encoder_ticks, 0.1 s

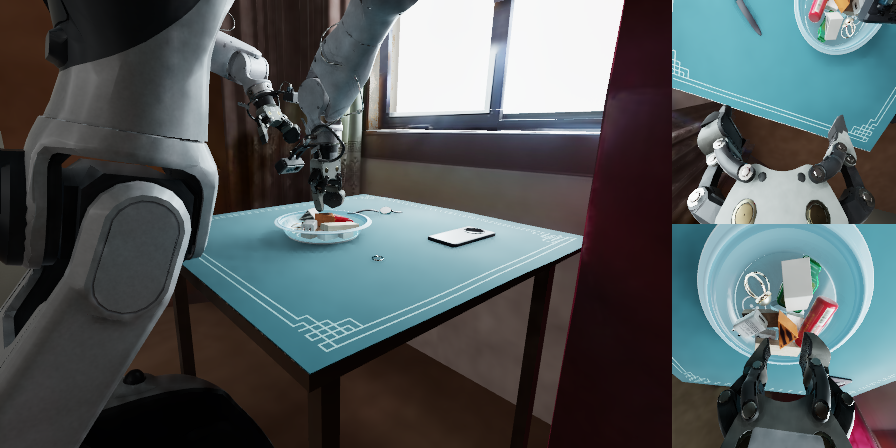R joints -3 -95 -35 -69 -15 -21 53, 347 49 69, 0 0 -100, 97 26 0, 42. L joints 18 -16 -4 -92 35 -47 -26, 399 325 202, 15 -45 -88, -95 -32 0, 120. Camera -192 -656 259, 61 75 -25, 78 -63 0
2018,967,1645,1262,1873,1809,2655,42,2255,1863,2001,998,2441,1510,1747,120

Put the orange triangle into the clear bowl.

2042,995,1690,1214,1877,1811,2700,43,2255,1863,2001,998,2441,1510,1747,121
